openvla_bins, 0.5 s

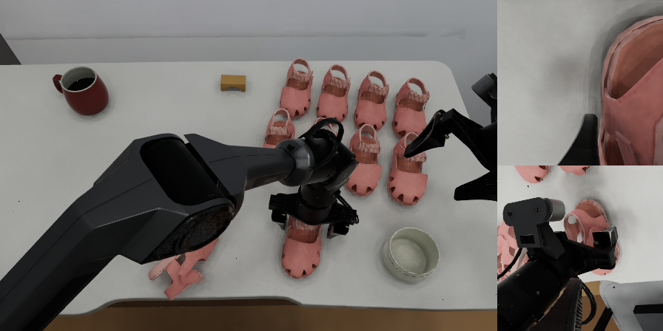R 273 7 563, -47 38 80, 78 61 17, 96. L 108 113 720, 1 55 83, 98 17 -13, 79. Camera 712, 0 -52 -86

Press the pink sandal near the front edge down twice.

128 128 128 128 128 128 248 124 118 81 135 132 128 95
